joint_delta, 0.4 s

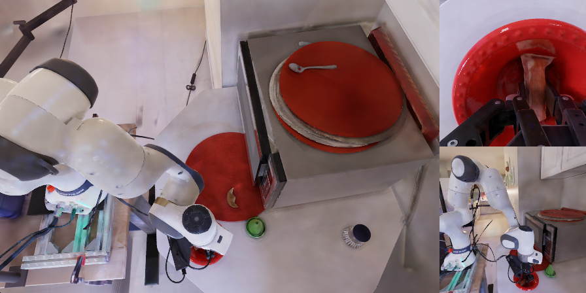R joints -25 23 -1 -143 4 166 -45, 412 -211 18, 0 0 -100, -28 96 0, 27. Camera 459 -368 1028, 3 46 -89, 100 -8 -1

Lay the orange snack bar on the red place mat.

R509412490481488431511474
